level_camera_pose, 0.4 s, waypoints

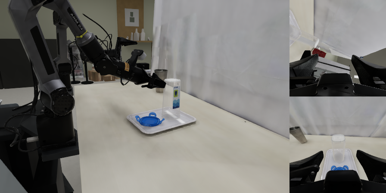R 39 150 685, 81 38 45, 48 1 -88, 98. L -49 54 817, 98 -7 -21, 3 -91 42, 99. Camera 323, 0 29 96, 100 0 0
R510537421581538545548501412098 L488514454598493479503409542099

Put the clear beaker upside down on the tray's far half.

done
